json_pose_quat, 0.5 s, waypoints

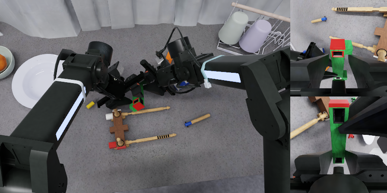R 456 -73 104, 26 71 -65, 45 51 73, 26. L 404 -42 129, -13 -55 -83, -5 84 -55, 41. Camera 157 6 756, 36 -11 -92, -29 -96 1
{"right": {"position": [0.456, -0.073, 0.104], "rotation": [0.018, 0.269, 0.868, 0.417], "gripper": 0.026}, "left": {"position": [0.404, -0.042, 0.129], "rotation": [0.068, 0.005, -0.956, 0.286], "gripper": 0.041}}

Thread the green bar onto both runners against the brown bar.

{"right": {"position": [0.446, -0.082, 0.130], "rotation": [0.032, 0.255, 0.889, 0.379], "gripper": 0.000}, "left": {"position": [0.403, -0.010, 0.174], "rotation": [0.011, -0.088, -0.946, 0.312], "gripper": 0.090}}
